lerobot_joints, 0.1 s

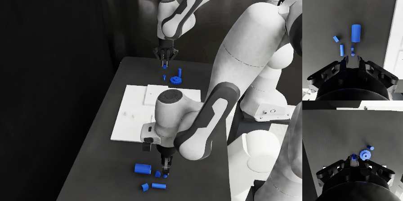R joints -4 11 -18 -139 7 149 16, 454 -442 99, 0 0 -100, -100 -2 0, 14. L joints -16 3 6 -159 -1 162 -56, 380 188 61, 0 0 -100, 4 -100 0, 32. Camera 345 798 880, 11 -76 -64, -99 -15 0
{"right_j1.pos": -4.1, "right_j2.pos": 10.7, "right_j3.pos": -18.5, "right_j4.pos": -138.9, "right_j5.pos": 7.0, "right_j6.pos": 149.1, "right_j7.pos": 16.0, "right_grip.pos": 17, "left_j1.pos": -15.6, "left_j2.pos": 3.1, "left_j3.pos": 5.9, "left_j4.pos": -158.8, "left_j5.pos": -1.1, "left_j6.pos": 161.9, "left_j7.pos": -55.6, "left_grip.pos": 37}

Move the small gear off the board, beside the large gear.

{"right_j1.pos": -6.5, "right_j2.pos": 14.5, "right_j3.pos": -18.3, "right_j4.pos": -139.0, "right_j5.pos": 8.5, "right_j6.pos": 152.6, "right_j7.pos": 11.5, "right_grip.pos": 0, "left_j1.pos": -15.6, "left_j2.pos": 3.1, "left_j3.pos": 5.9, "left_j4.pos": -158.8, "left_j5.pos": -1.1, "left_j6.pos": 161.9, "left_j7.pos": -55.6, "left_grip.pos": 37}
